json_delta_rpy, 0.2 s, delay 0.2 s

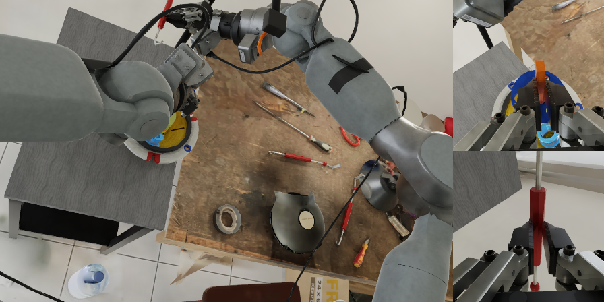R 691 98 216, 31 71 -63, 13 63 77, 12. L 510 35 253, 57 -41 -71, -59 -81 0, 6. Camera 82 235 926, 40 -37 -84, 11 -89 44

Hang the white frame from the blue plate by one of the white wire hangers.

{"right": {"position": {"x": -4.0, "y": 2.6, "z": -0.5}, "rotation": {"roll": 4.9, "pitch": 5.9, "yaw": -2.2}, "grip": 0.00}, "left": {"grip": 0.00}}
